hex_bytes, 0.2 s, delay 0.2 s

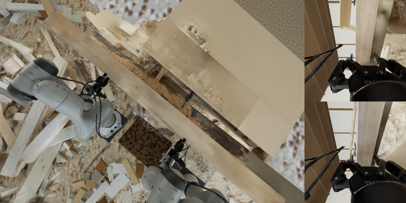R 242 1067 -139, 57 0 82, 0 100 0, 77. L -374 1070 371, 62 0 78, 0 100 0, 79. Camera 1094, 0 99 14, 100 0 0

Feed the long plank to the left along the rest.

8008047FF800800800D347F77FB7FD800800800D07
